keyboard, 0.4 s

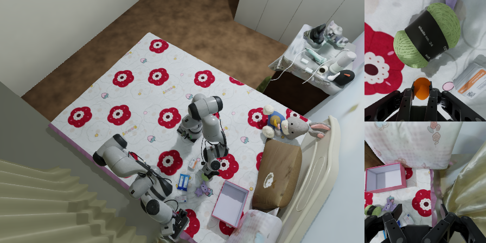R -3 1297 -97, 39 88 -29, -61 1 -80, 90. L 223 1677 356, -2 97 26, -100 -1 -6, 32. Camera 1729, 0 91 41, 100 0 0

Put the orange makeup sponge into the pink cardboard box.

L> d56 r48 s77 k6 e10 l2 x32
